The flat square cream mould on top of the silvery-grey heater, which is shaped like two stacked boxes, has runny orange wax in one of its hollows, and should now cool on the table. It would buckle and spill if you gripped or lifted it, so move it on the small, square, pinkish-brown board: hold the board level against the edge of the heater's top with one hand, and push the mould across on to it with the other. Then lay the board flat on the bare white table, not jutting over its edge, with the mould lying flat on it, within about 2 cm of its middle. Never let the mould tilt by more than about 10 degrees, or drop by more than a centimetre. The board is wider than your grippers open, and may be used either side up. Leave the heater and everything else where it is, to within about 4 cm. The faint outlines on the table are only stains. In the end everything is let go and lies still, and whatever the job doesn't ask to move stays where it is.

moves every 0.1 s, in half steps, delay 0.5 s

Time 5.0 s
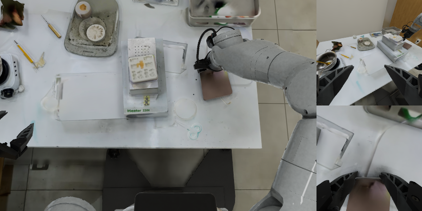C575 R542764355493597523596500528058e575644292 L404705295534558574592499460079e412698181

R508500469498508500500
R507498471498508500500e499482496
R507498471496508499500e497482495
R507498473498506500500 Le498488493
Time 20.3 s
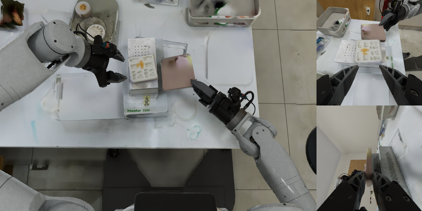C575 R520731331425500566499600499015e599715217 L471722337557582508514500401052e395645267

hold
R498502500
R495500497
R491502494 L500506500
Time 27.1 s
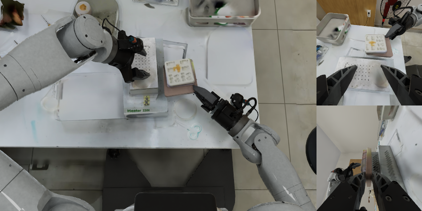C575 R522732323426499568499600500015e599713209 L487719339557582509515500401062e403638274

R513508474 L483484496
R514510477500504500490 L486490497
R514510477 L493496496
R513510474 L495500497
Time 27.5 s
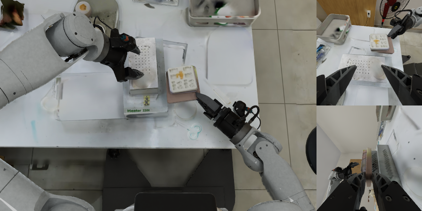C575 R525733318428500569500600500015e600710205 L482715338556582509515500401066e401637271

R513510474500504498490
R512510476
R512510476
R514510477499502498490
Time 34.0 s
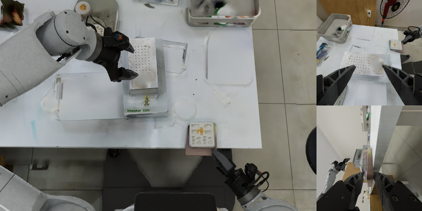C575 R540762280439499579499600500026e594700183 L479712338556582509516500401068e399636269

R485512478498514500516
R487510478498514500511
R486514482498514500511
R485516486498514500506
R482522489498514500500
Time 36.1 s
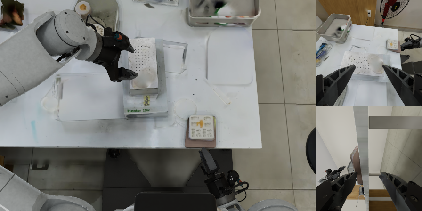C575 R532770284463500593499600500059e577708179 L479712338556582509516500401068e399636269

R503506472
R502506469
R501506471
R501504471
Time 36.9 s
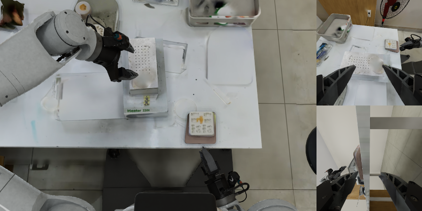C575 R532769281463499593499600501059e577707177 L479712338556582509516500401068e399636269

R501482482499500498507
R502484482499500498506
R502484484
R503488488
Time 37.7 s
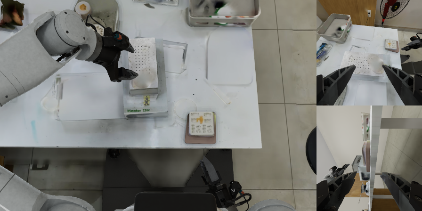C575 R532763273463499593499600501068e579700173 L479712338556582509516500401068e399636269

R502504499
R502506499
R502506499
R502506499
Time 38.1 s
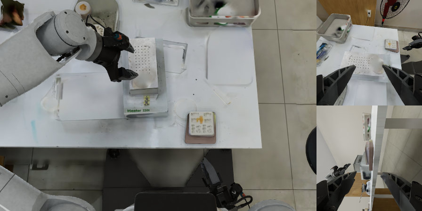C575 R532761272463499593499600501068e579699171 L479712338556582509516500401068e399636269

R502506499
R502506499
R502506499
R502506499
R502504499
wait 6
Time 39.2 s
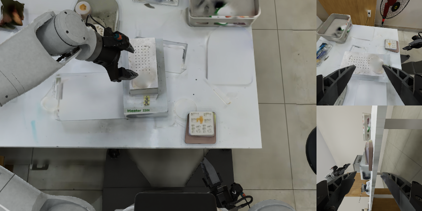C575 R532762272463500593500600500068e579698171 L479712338556582509516500401068e399636269

hold
hold
hold
hold
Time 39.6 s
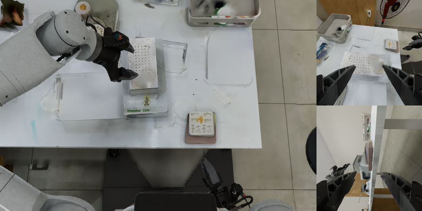C575 R532762272463500593500600500068e579698171 L479712338556582509516500401068e399636269

hold
hold
hold
hold
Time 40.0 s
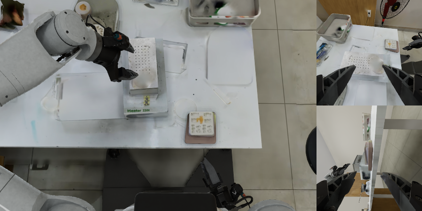C575 R532762272463500593500600500068e579698171 L479712338556582509516500401068e399636269

done
